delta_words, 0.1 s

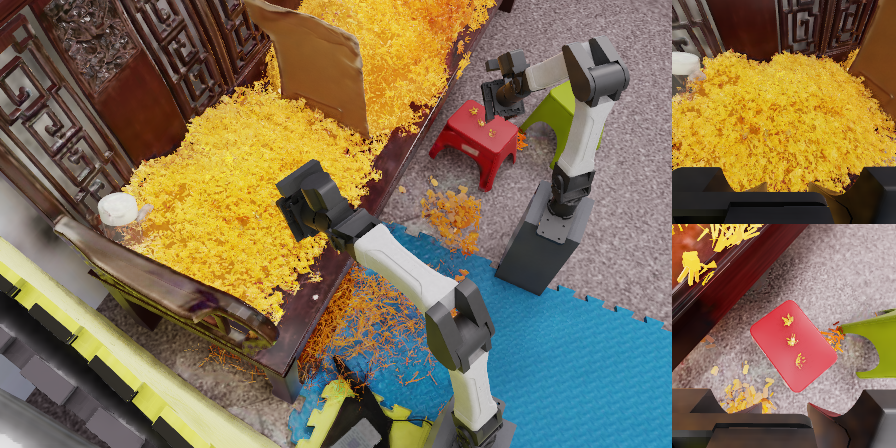R 459 1287 1097, -10 87 48, 98 0 20, 55. L -76 1067 636, -53 58 62, 76 -1 65, 50. Camera 1592, 0 86 50, 100 0 0

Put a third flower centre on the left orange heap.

R right 0 tipaway 0 close 1 L right 6 up 2 near 7 tipaway 0 open 4
